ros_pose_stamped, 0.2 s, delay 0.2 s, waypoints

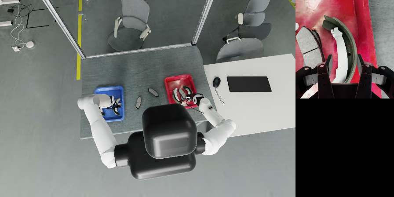R 434 -354 38, 54 -1 -84, -1 -100 0, 49. L 391 301 24, 0 0 -100, 3 -100 0, 40. Camera -34 47 1260, 36 -2 -93, -11 -99 -2
right_pose: {position: {x: 0.4344, y: -0.3537, z: 0.0380}, orientation: {x: 0.959, y: -0.003, z: 0.284, w: 0.002}}
right_gripper: {position: 0.0486}
left_pose: {position: {x: 0.3908, y: 0.3008, z: 0.0237}, orientation: {x: -1.000, y: -0.015, z: 0.002, w: 0.000}}
left_gripper: {position: 0.0398}

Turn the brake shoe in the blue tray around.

right_pose: {position: {x: 0.4366, y: -0.3338, z: 0.0880}, orientation: {x: 0.963, y: 0.047, z: 0.264, w: -0.009}}
right_gripper: {position: 0.0496}
left_pose: {position: {x: 0.3908, y: 0.3008, z: 0.0537}, orientation: {x: -1.000, y: -0.022, z: 0.002, w: -0.001}}
left_gripper: {position: 0.0000}
